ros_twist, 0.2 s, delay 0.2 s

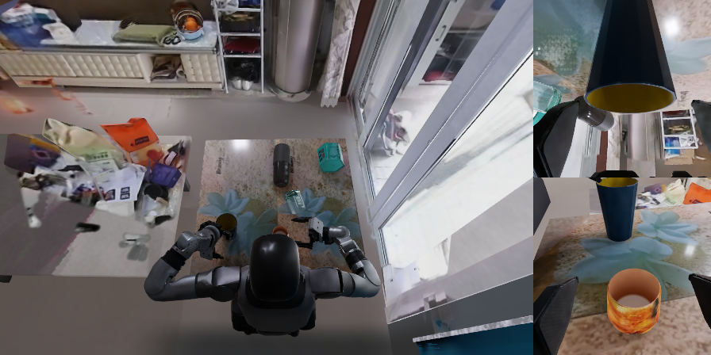R 224 -70 108, 16 96 -24, 99 -16 -1, 81. L 224 187 131, 58 -20 -79, 33 94 0, 81. Camera -183 18 1182, 51 1 -86, 2 -100 0

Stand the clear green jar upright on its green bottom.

right_twist: {linear: {x: 0.000, y: 0.000, z: 0.000}, angular: {x: 0.00, y: 0.00, z: 0.00}}
right_gripper: {position: 0.081}
left_twist: {linear: {x: 0.000, y: -0.006, z: -0.009}, angular: {x: 0.00, y: 0.00, z: 0.00}}
left_gripper: {position: 0.081}
